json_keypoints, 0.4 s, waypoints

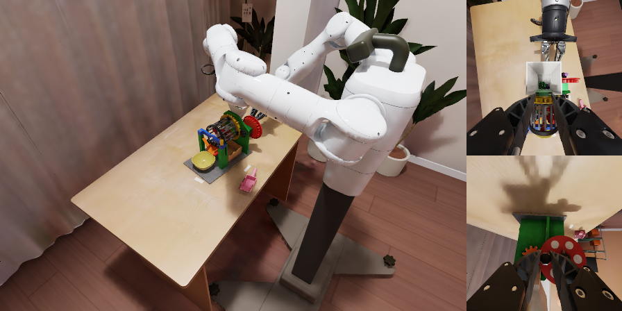R 445 -131 129, 15 85 -50, -99 17 0, 16. L 493 -43 268, -4 -26 -96, -99 16 0, 31. Camera -54 745 856, 41 -59 -69, -82 -57 0
{"right": {"points": [427.8, -233.8, 188.9, 463.0, -134.4, 128.9, 427.9, -128.4, 128.9]}, "left": {"points": [497.6, -12.1, 383.4, 467.9, -39.5, 267.6, 518.1, -47.5, 267.8]}}

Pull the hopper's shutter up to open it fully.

{"right": {"points": [427.8, -233.9, 188.8, 455.2, -133.1, 129.0, 435.5, -129.7, 128.9]}, "left": {"points": [496.0, -16.7, 368.6, 465.7, -43.9, 253.0, 515.6, -52.1, 252.8]}}
